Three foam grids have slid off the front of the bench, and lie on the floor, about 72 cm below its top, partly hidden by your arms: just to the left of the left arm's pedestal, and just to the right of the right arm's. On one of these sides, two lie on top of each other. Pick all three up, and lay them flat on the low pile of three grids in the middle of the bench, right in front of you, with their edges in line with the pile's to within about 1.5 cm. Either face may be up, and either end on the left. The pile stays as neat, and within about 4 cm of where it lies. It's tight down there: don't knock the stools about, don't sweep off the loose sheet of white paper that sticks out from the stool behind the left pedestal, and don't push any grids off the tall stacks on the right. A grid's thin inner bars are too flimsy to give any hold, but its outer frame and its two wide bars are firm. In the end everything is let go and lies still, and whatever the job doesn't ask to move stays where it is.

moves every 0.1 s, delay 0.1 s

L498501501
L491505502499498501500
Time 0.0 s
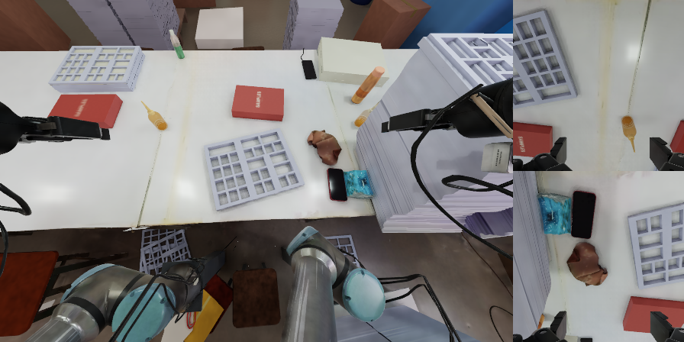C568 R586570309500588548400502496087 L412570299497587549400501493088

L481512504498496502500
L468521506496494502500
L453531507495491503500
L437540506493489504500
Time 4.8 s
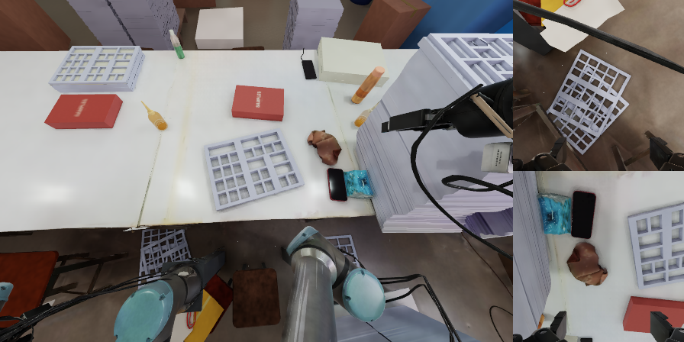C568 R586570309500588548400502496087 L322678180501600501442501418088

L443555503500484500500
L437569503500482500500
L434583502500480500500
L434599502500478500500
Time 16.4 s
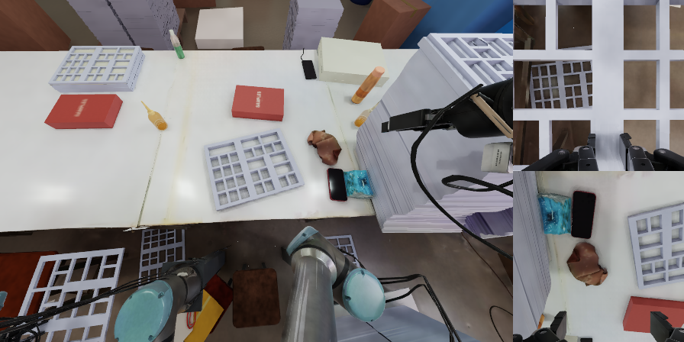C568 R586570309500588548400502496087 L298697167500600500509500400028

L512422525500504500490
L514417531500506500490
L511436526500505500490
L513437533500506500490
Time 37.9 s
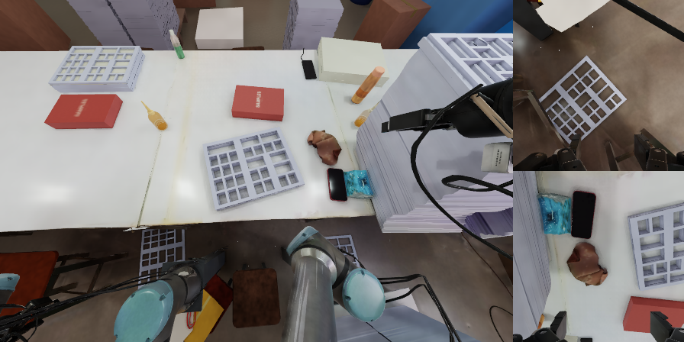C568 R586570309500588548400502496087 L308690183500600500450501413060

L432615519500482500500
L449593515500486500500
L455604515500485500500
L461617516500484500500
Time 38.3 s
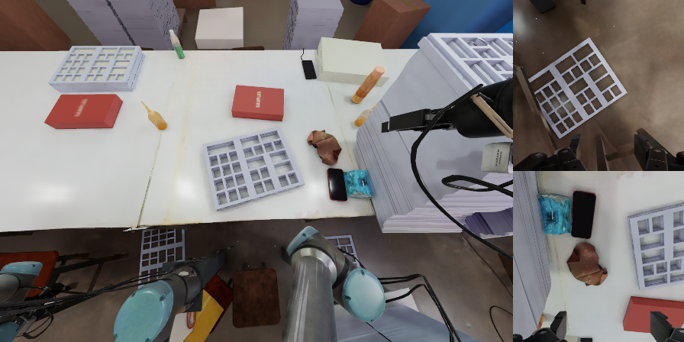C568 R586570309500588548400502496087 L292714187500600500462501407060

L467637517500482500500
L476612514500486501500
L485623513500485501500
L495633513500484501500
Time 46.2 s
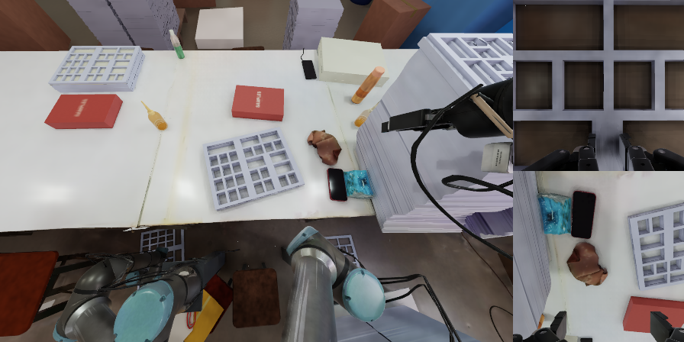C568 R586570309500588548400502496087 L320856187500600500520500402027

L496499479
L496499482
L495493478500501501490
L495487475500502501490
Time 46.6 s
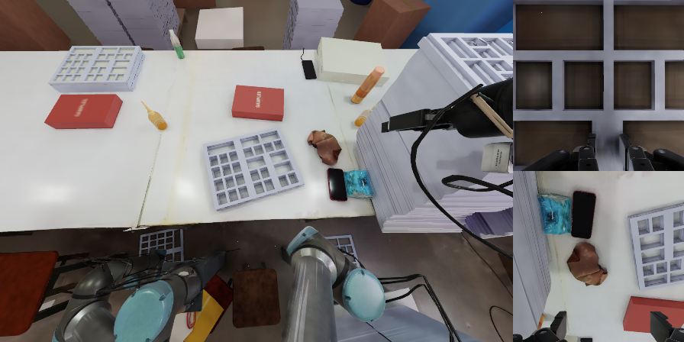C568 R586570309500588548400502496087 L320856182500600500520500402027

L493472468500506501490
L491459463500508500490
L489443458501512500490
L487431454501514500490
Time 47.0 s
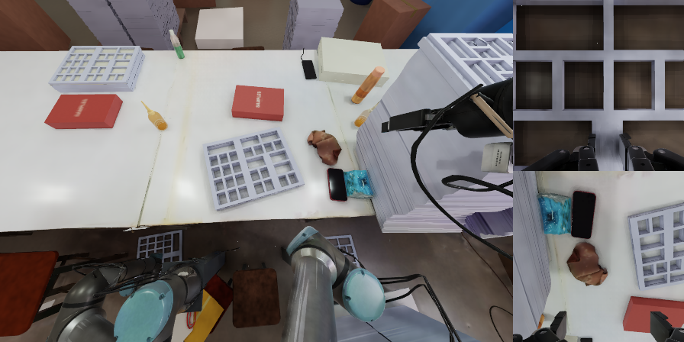C568 R586570309500588548400502496087 L318851175500600500517500401027

L487422452501516500490
L490438463500513501490
L490435462500513501490
L490431465500512501490
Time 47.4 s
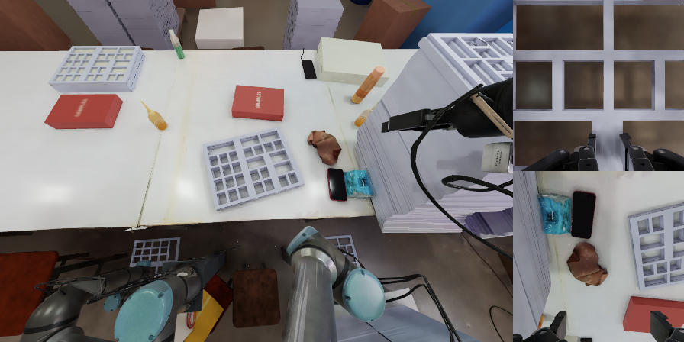C568 R586570309500588548400502496087 L316835165500600500505500400027

L490423465500512500490
L490414471500510500490
L493432480500507500490
L495429486500505500490
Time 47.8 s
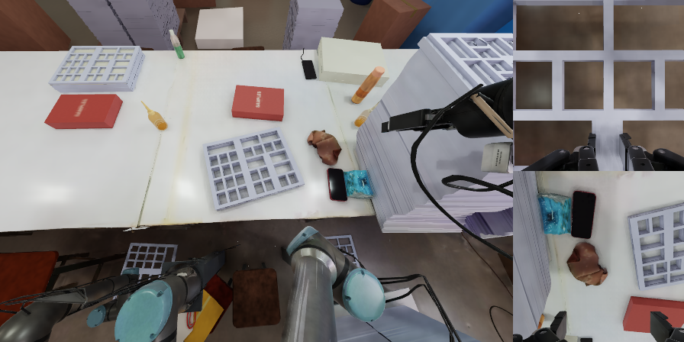C568 R586570309500588548400502496087 L313817157500600500495500400027

L496424492
L496415497
L497407499500500500490
L498427500
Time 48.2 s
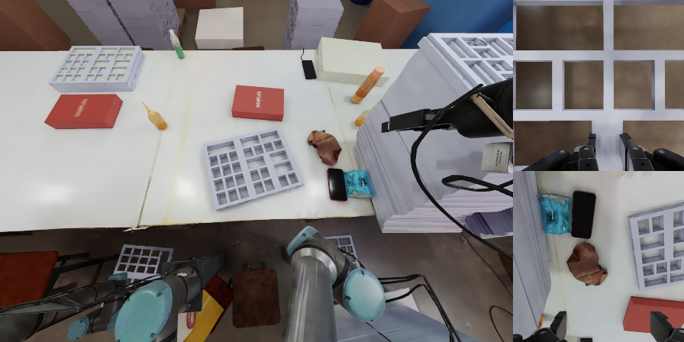C568 R586570309500588548400502496087 L312799155500600500492500400027

L499425501500498500490
L500422502500497500490
L500414502500496500490
L501406503500495500490
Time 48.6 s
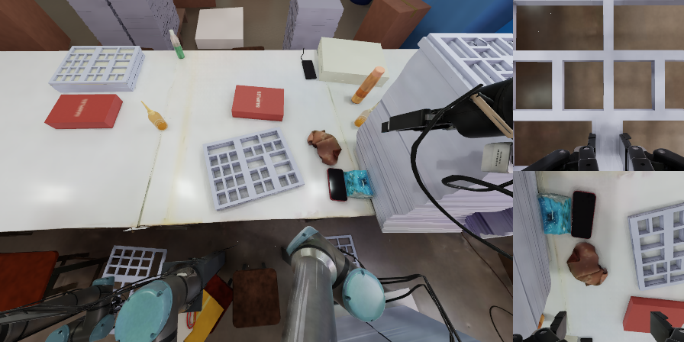C568 R586570309500588548400502496087 L311780155500600500494500400027

L501427502500496500490
L501424502500496500490
L502422501500496500490
L502414501500495500490
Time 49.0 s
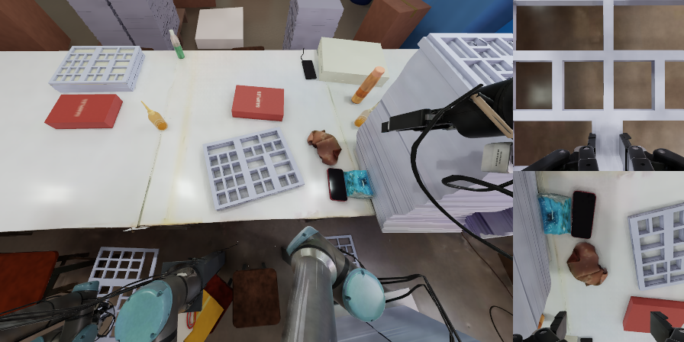C568 R586570309500588548400502496087 L312761156500600500497500400027

L503407500500495500490
L503427500500496500490
L504425500500496500490
L505422499500496500490
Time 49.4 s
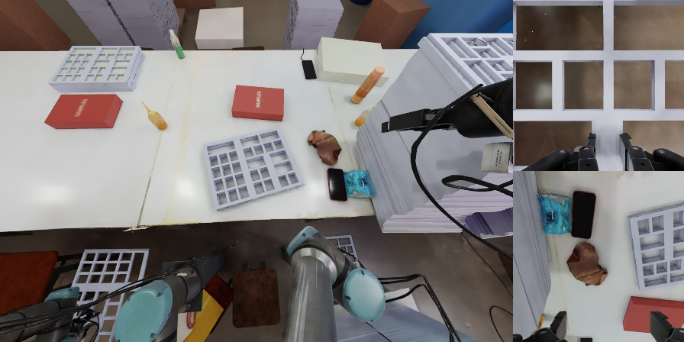C568 R586570309500588548400502496087 L312740156500600500501500400027

L505414499500495500490
L506407499500495500490
L505427499500496500490
L506425500500497501490
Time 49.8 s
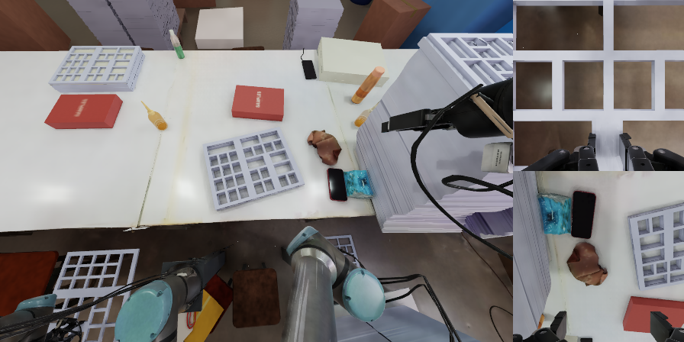C568 R586570309500588548400502496087 L313721156500600500505500400027

L506423503
L506414506
L507408510
L505428510
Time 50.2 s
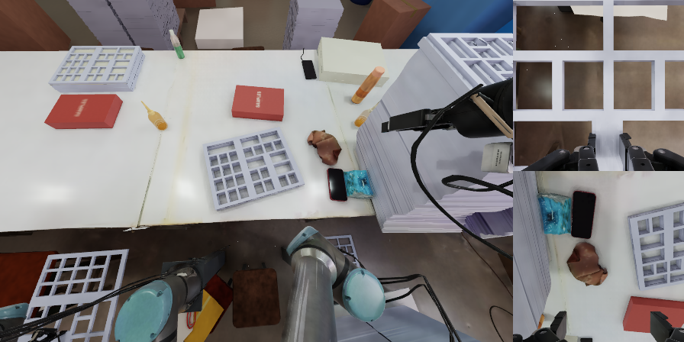C568 R586570309500588548400502496087 L314702156499600500507500400028

L506426512
L506426518500502500490
L507420525500503500490
L508417536500506500490
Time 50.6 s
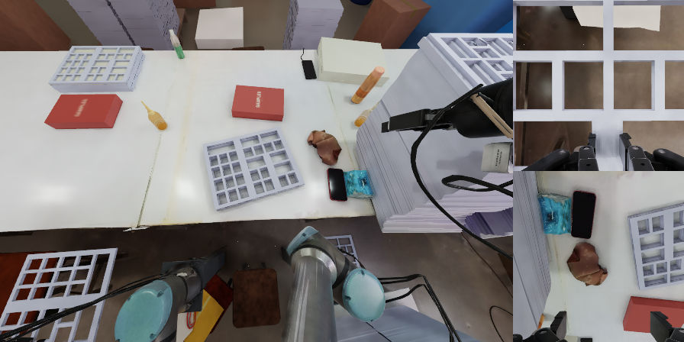C568 R586570309500588548400502496087 L315684159499600500506500400028

L506436530500505500490
L506436536500507500490
L507436542500508500490
L507430549500509500490
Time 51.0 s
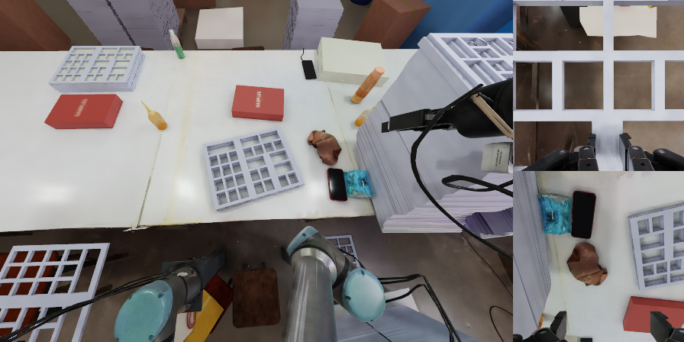C568 R586570309500588548400502496087 L317666167500600500502500400028

L509426556500511500490
L508442544500508500490
L509442547500509500490
L512443550500510500490
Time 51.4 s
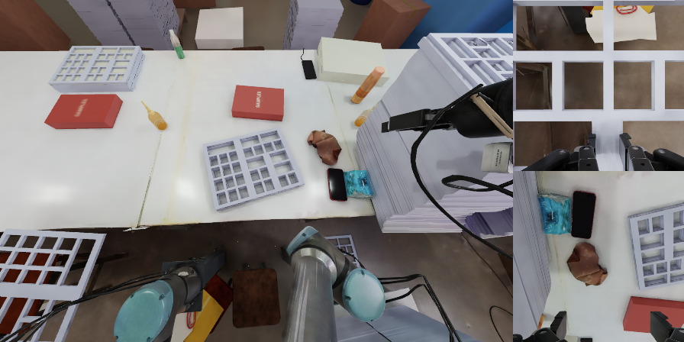C568 R586570309500588548400502496087 L319650179500600500494500400028

L515439558500512500490
L519437565500513500490
L516451551500510500490
L517451554500511501490
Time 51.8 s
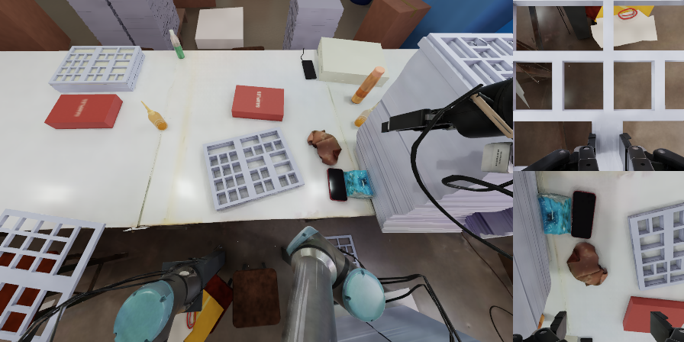C568 R586570309500588548400502496087 L322636192500600500485500401028

L519449556500511501490
L520444562500513501490
L522440568500514500490
L518453553500511500490
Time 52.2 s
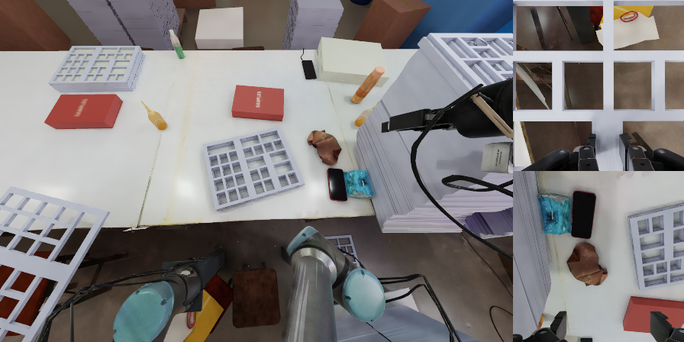C568 R586570309500588548400502496087 L326624206500600500476500403028

L519452554500511500490
L522451556500511500490
L525446562500512500490
L531442566500513500490
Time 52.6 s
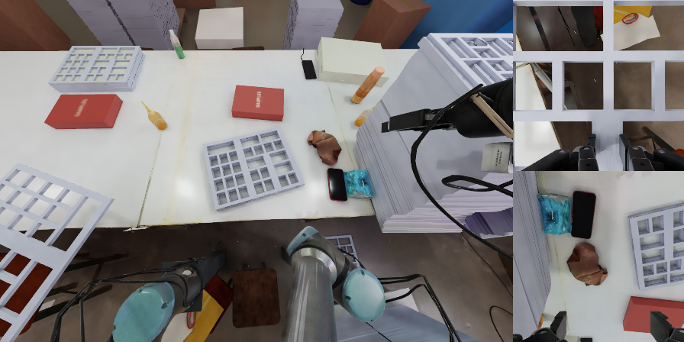C568 R586570309500588548400502496087 L331612220500600500466500406028

L525455551500511500490
L529454552500511500490
L532453553500512500490
L536449558500513500490
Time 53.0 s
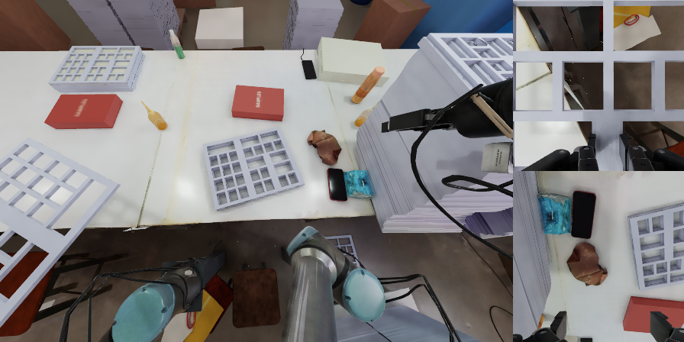C568 R586570309500588548400502496087 L337600234500600500457500410028

L540445563500514501490
L532457549500511501490
L533455551500511501490
L535454552500511500490
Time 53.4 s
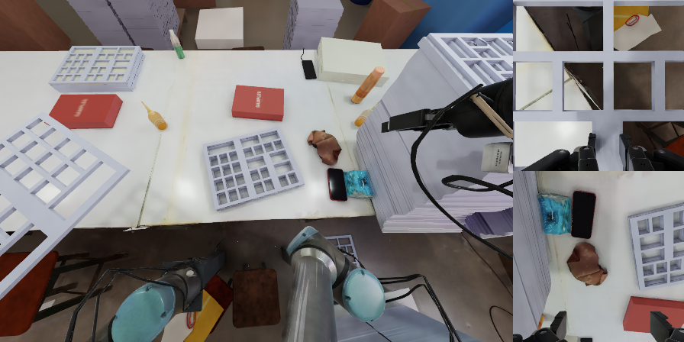C568 R586570309500588548400502496087 L346589248500600500448500415028

L538449558500512500490
L538449559500513500490
L537450557500512500490
L531459547500510500490
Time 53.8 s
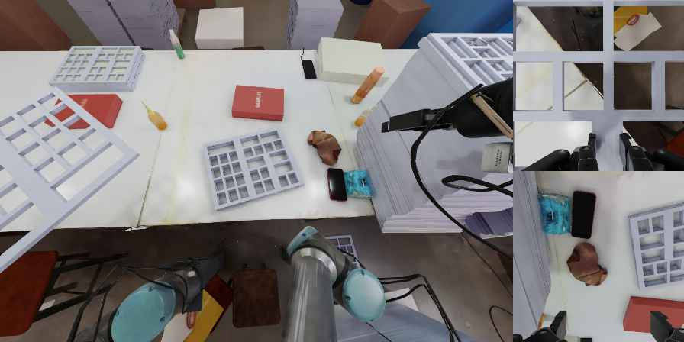C568 R586570309500588548400502496087 L354577261500600500440500420028

L525468537500508500490
L516479524500505500490
L510487514500503500490
L505493507
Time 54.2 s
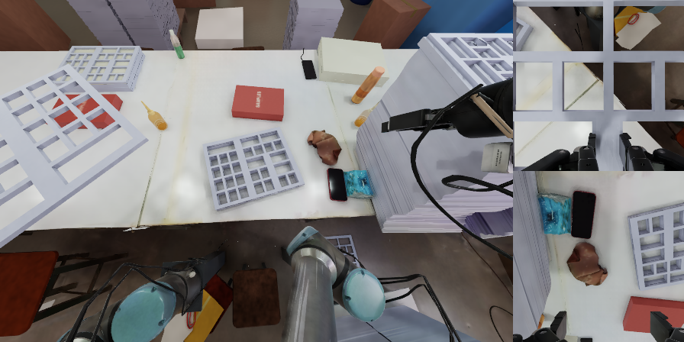C568 R586570309500588548400502496087 L361569271500600500434500424028

L502497504
L501498502
hold
hold
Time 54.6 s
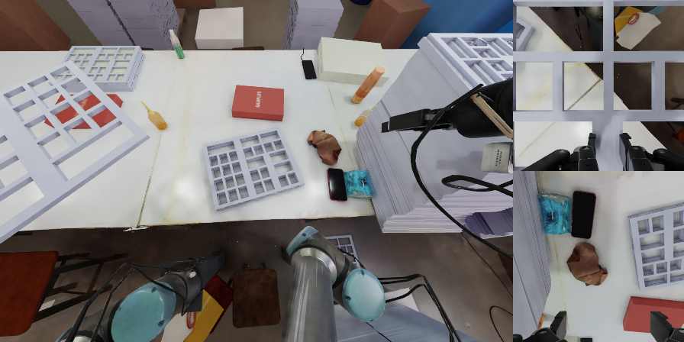C568 R586570309500588548400502496087 L362568272500600500434500425028

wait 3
L502504506500501500490
L508515524500503500490
L519531552500506499490
L536552583500510499490
L559573610499513499490
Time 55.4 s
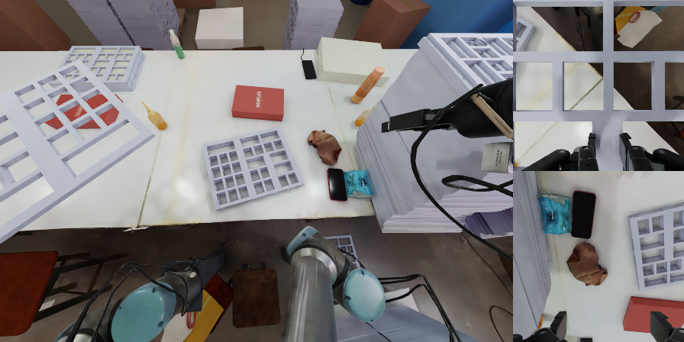C568 R586570309500588548400502496087 L363570278500600500432500427028

L553562592499511499490
L577578603499513499490
L561559575499510499490
L589577585499513499490
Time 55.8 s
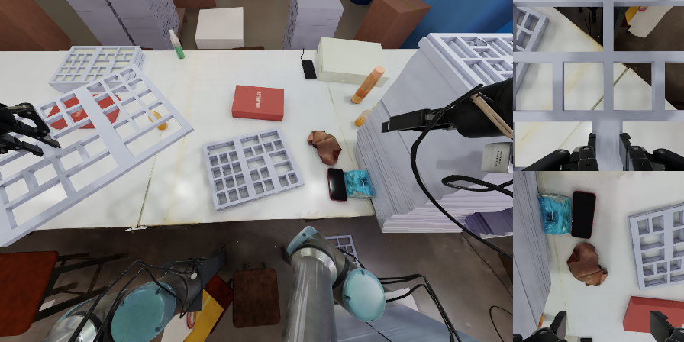C568 R586570309500588548400502496087 L377586302500600499425500434028

L572560563499510499490
L604581571499513499490
L583563551499510499490
L615584553499513499490
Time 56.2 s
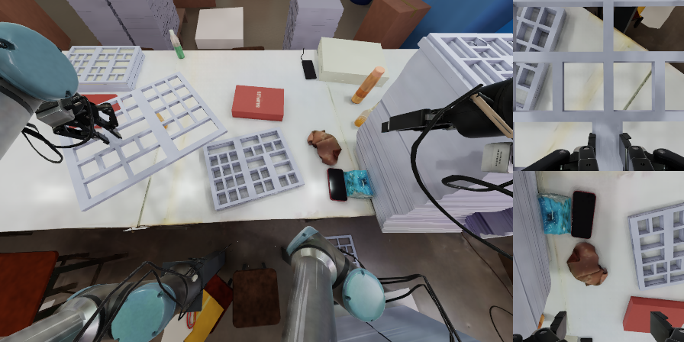C568 R586570309500588548400502496087 L396603320501600498419500441028

L591565537499510500490
L620584534498513500490
L593564522499510500490
L618580514498513500490
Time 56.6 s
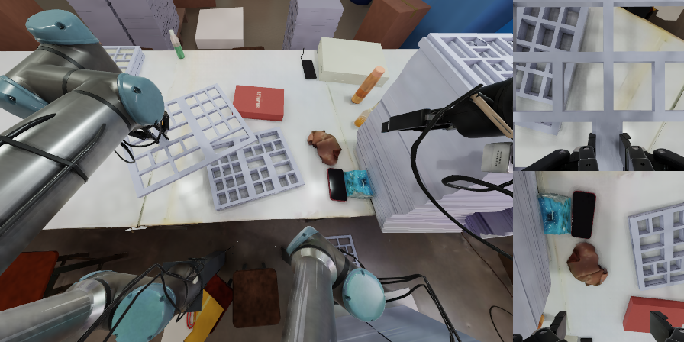C568 R586570309500588548400502496087 L421620331501600497414500450028

L590561507499510500490
L609574497498512500490
L617580486498513500490
L595565486499511500490
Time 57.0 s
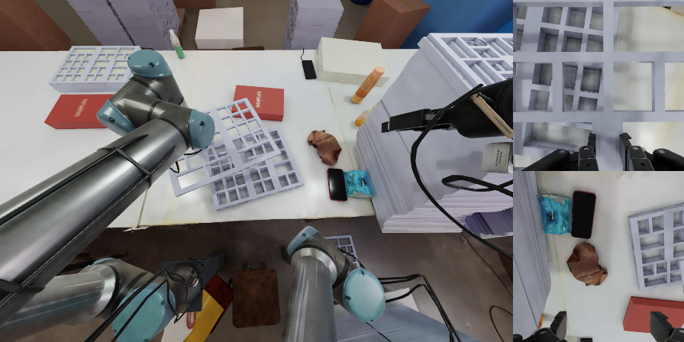C568 R586570309500588548400502496087 L446637334501600496409499458028

L594565478499511500490
L581557475499510500490
L565546476499508500490
L545532482499505500490
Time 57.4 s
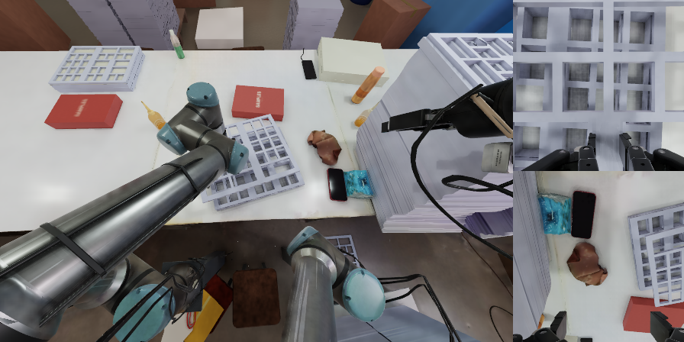C568 R586570309500588548400502496087 L469653329500600495406499467028

L527520488499503500490
L514511493
L507506496
L503503498
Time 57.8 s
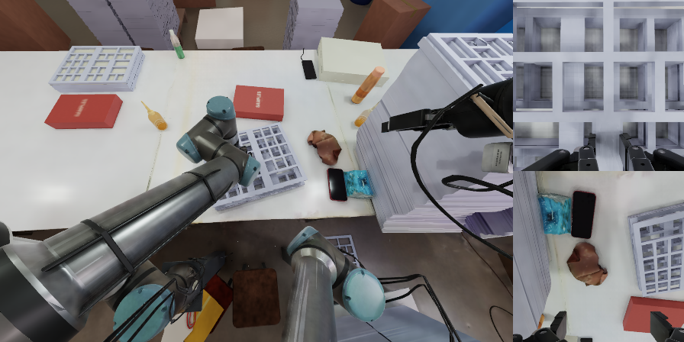C568 R586570309500588548400502496087 L478659326500600494405498470028

L501502499
hold
hold
hold
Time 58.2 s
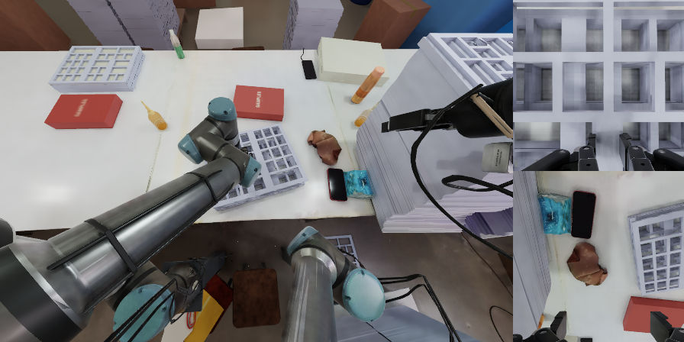C568 R586570309500588548400502496087 L478660326500600494404498470028

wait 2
L500502500
L500504500
L499506500
L499507500
L499507500501501500490
L499507500
L499507500
